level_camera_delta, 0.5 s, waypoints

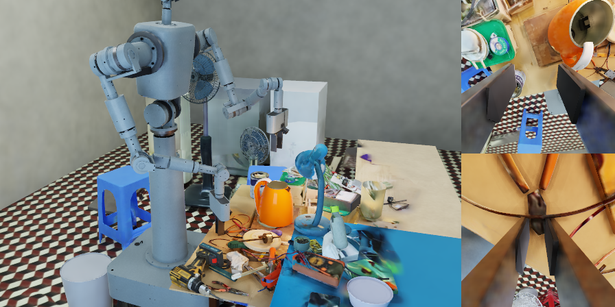R -49 1001 1716, 0 100 0, 39 0 -92, 17. L 218 675 1937, 0 100 1, -53 1 -85, 48. Camera 1017, 0 34 94, 100 0 0

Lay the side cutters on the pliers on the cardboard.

R480500490500502501483 L497502496499501500499
